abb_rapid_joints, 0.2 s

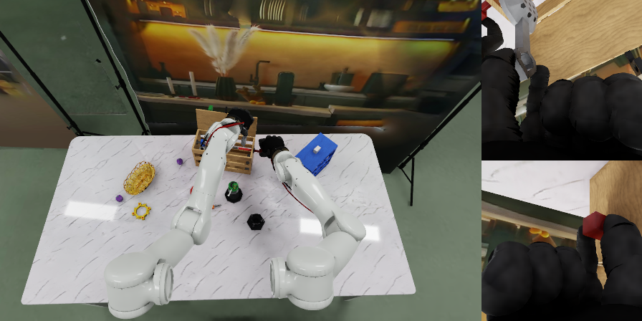R joints -50 -51 36 -80 -39 15 14, 602 -170 138, 15 63 -76, -97 23 0, 16, tips 4 -132 190, 6 -170 191, 10 -130 121, 20 -128 110, 29 -125 98. L joints 45 -112 -80 -66 108 -20 -43, 619 -99 282, -3 -22 -97, 99 -12 0, 24, tips -40 139 183, -38 183 183, -16 137 116, -2 136 108, 9 134 100. Camera -108 -41 1298, 50 -2 -87, -4 -100 0
T_ROB_R: MoveAbsJ [-50.3,-51.0,36.2,-80.1,-39.3,15.2,13.8], vmax, fine, tool0;
T_ROB_R: g_MoveTo 16.3;
T_ROB_R: Set_thumb [4.3,-132.0,189.6];
T_ROB_R: Set_index [6.4,-169.8,191.1];
T_ROB_R: Set_middle [10.1,-129.8,121.1];
T_ROB_R: Set_ring [20.2,-127.7,110.4];
T_ROB_R: Set_little [28.8,-125.0,97.9];
T_ROB_L: MoveAbsJ [45.0,-112.1,-79.7,-66.4,108.2,-20.1,-43.2], vmax, fine, tool0;
T_ROB_L: g_MoveTo 23.6;
T_ROB_L: Set_thumb [-39.9,138.9,182.5];
T_ROB_L: Set_index [-38.3,182.5,182.9];
T_ROB_L: Set_middle [-16.1,136.5,116.2];
T_ROB_L: Set_ring [-1.9,136.2,108.0];
T_ROB_L: Set_little [9.5,133.9,100.1];

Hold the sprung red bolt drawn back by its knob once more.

T_ROB_R: MoveAbsJ [-51.1,-48.6,36.8,-80.7,-38.1,13.6,13.0], vmax, fine, tool0;
T_ROB_R: g_MoveTo 0.0;
T_ROB_R: Set_thumb [4.2,-132.1,189.5];
T_ROB_L: g_MoveTo 0.0;
T_ROB_L: Set_thumb [-40.0,138.7,182.6];
T_ROB_L: Set_index [-38.4,182.7,183.0];
